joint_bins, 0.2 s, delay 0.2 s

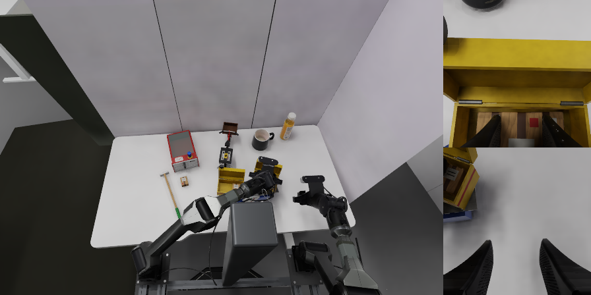R joints -8 52 -30 5 43 -14, 212 -325 177, 52 2 -86, 3 -100 -1, 40. L joints -65 146 -135 24 60 -51, 337 -193 104, 49 -22 -84, -35 -93 4, 34. Camera -127 34 1072, 55 -3 -84, -5 -100 0

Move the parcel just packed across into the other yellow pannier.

128 128 128 128 128 128 102 128 130 123 128 131 129 118
